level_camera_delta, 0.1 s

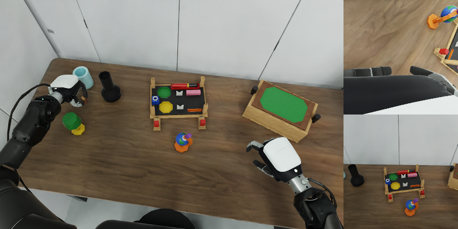R 267 734 249, -46 87 18, -48 -41 77, 32, tips -56 127 170, -53 177 166, -39 119 98, -57 126 97, -77 128 95. L -349 793 502, 37 93 -7, 21 -1 98, 18, tips 55 135 169, 51 174 162, 41 124 102, 57 127 101, 77 129 98. Camera 846, 0 88 48, 100 0 0

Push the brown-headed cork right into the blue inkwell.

R461482521513498514507t500500500i500500500 L547474487502512474482
